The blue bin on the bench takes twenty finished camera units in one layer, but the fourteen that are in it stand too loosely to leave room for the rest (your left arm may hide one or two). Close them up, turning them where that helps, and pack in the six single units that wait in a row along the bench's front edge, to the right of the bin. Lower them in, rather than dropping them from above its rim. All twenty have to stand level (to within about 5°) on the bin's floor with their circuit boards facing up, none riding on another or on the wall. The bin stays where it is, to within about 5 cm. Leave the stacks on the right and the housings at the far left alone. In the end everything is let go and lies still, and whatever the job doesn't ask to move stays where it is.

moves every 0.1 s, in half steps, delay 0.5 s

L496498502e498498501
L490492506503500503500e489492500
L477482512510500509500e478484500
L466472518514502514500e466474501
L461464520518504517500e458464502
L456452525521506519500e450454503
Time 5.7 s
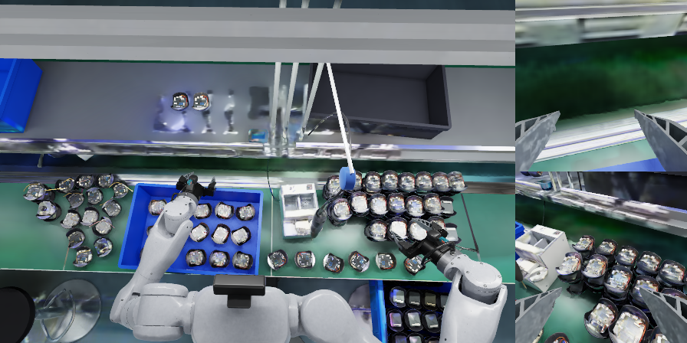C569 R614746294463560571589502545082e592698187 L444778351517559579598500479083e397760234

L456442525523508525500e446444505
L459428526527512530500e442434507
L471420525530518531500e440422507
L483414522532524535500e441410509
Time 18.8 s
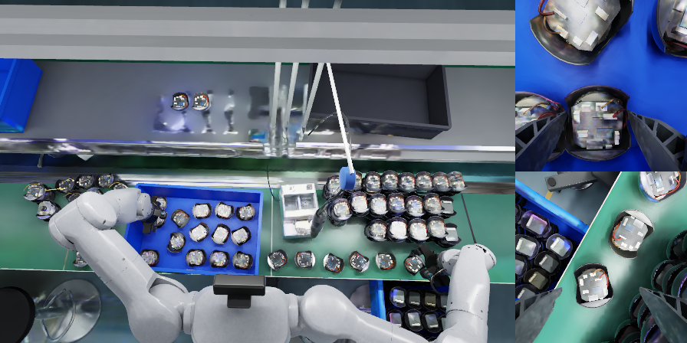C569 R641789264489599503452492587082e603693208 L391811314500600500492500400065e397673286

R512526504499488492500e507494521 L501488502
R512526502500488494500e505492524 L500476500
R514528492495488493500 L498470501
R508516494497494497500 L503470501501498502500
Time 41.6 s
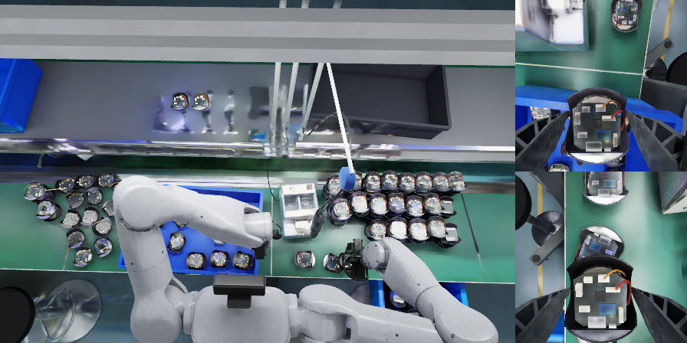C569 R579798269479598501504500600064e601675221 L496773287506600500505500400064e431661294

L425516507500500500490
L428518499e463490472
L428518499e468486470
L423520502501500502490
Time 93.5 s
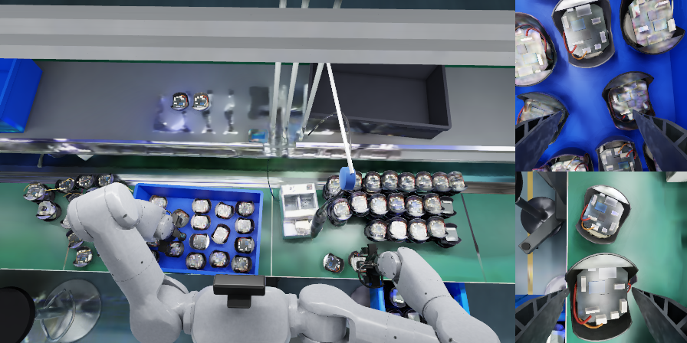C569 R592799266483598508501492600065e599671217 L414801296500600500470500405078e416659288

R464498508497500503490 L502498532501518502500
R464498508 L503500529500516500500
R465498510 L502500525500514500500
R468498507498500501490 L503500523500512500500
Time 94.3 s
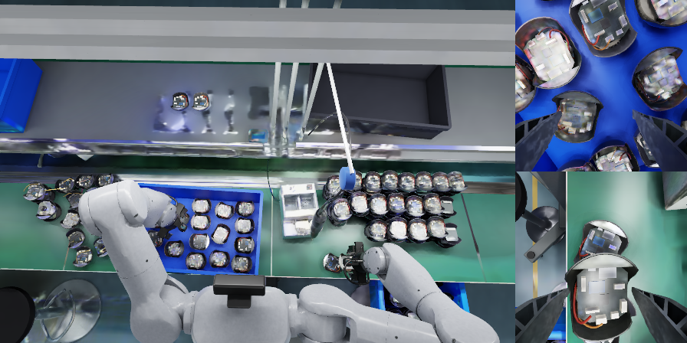C569 R580799267481598504503496600065e601674219 L415801307500600500449500414078e420660290

R479498507 L501500513500506500500
R478496505499500503490 L500500511498506501500
R483496505 L500500511499506503500
R483498507 L503500512501506502500
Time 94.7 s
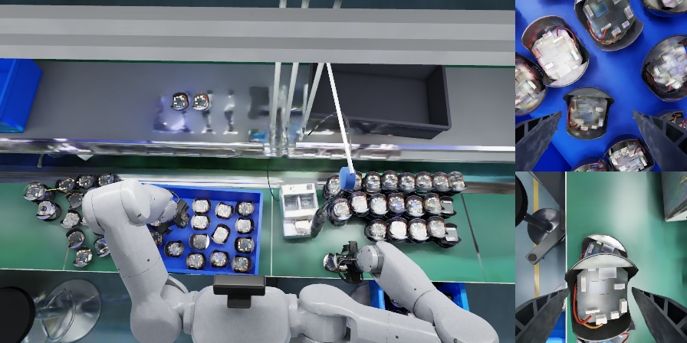C569 R576799268481598503503497600065e601675219 L416801311500600501443501418078e422660291

R487498505 L501500508e493502499
R486498503 L500500504e490500498
R486498503
R484498504
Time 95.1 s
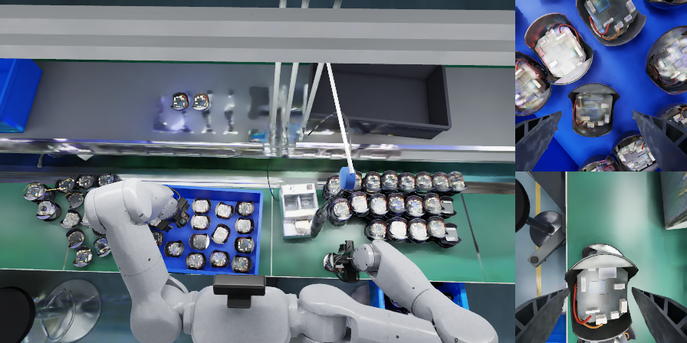C569 R572799268481598502503499600065e602676220 L416801313500600500439500421078e422661292

R484496504499500503490
R484496504
R485498506
R485498506
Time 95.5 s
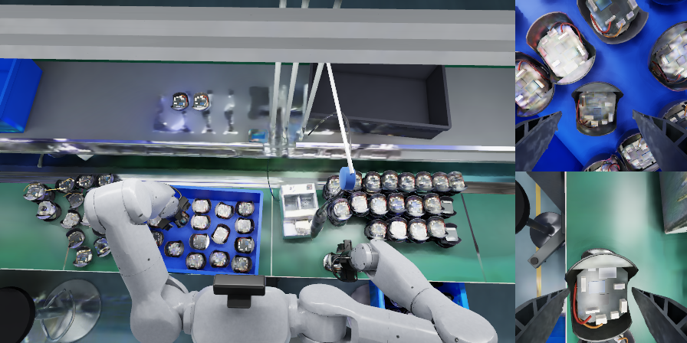C569 R571799268481598502503499600065e602677220 L417801314500600500438500422078e422661292

R484498504
R484498504
R486498503
R491496504
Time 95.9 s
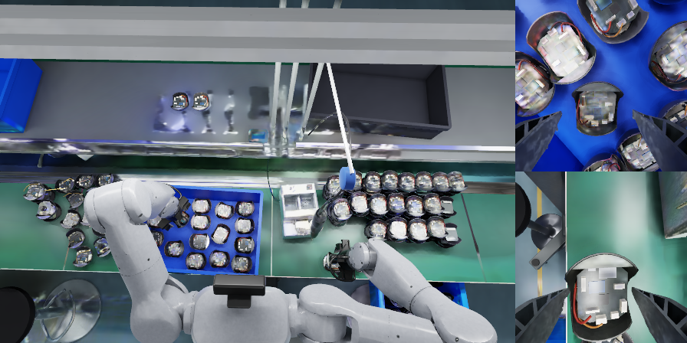C569 R569799269480598501503500600065e603678221 L417801314500600500438500422078e422661292

R493496505
R495498504
R496498502
R496498502
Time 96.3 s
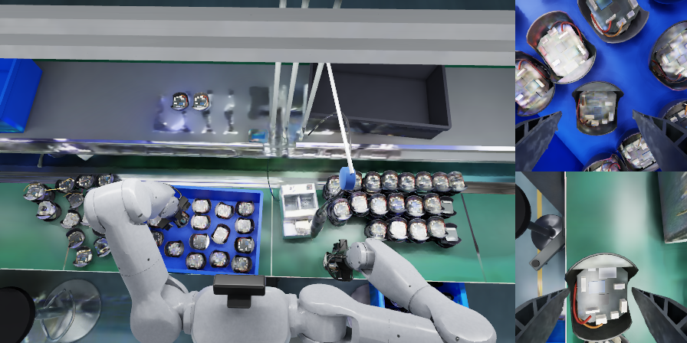C569 R567799269480598501503500600065e603679221 L417801314500600500438500422078e422661292

R496498502
hold
hold
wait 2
R488502503499500503490 L500510500500502500500
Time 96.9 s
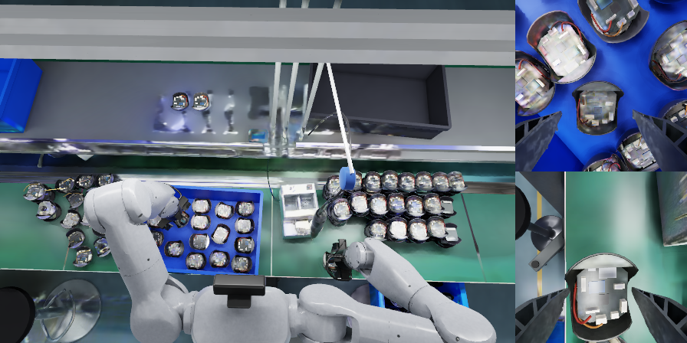C569 R566799269480598501503500600065e603679221 L417801314500600500438500422078e422661292

R477502501 L500522500
R468504502500500504490 L501530497499502498500
R466504501 L500532496
R468506500500500504490 L500530496498502501500
R466504501500500506490 L502530495
R468504500 L503530497499504498500
R469506498500500504490 L501530497
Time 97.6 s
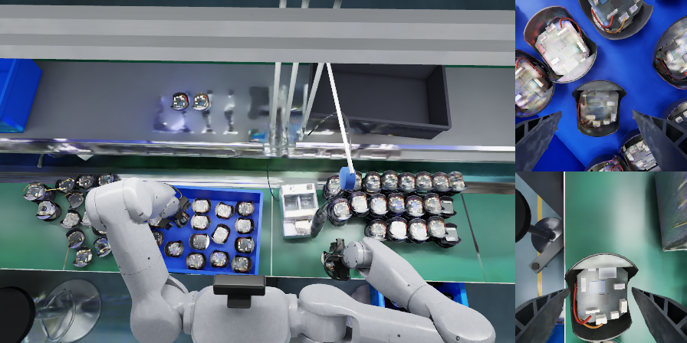C569 R563799269478598501504500600065e604680222 L416803315500600501437500423078e422663293

R469506498 L500518496498500501472
R469508498 L500508496498500501472
R467510498 L501502497500500500483
R468510500 L500502496500500500488
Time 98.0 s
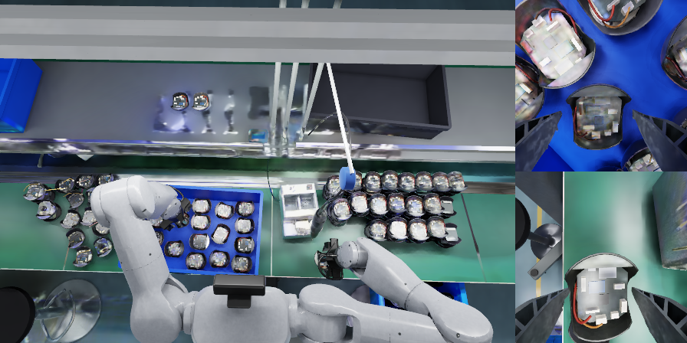C569 R558799270476597502504499600065e605683223 L417808315500600501435500424078e421667296

R470510500 L500502496500464500488
R470510500499498498490 L500502496499428498488
R470510500 L503502497499416498490
R465510499 L504502498499416498490
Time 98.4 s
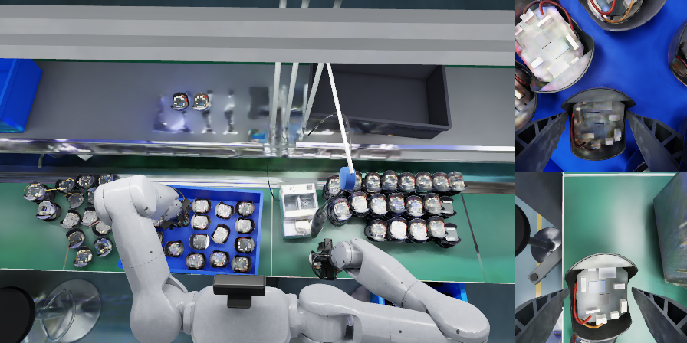C569 R552801270474597502504500600065e606687225 L417811315500600501435500424064e421670297

R467512498499498498490 L501500487499452498490
R467512498 L498500475499488498490
R464512497499500498490 L495500467
R469512498 L491498467
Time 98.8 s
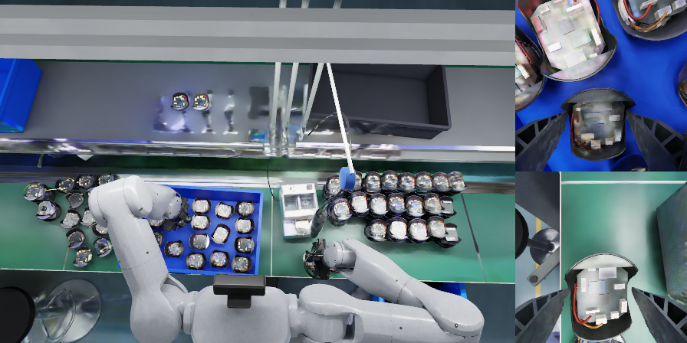C569 R547803270476597501504500600065e607692227 L416811315499600501464500407064e418670296

R476506499 L493498479
R480508498500498500490 L494498481
R478510498 L495500476
R468512496499498498490 L493500468
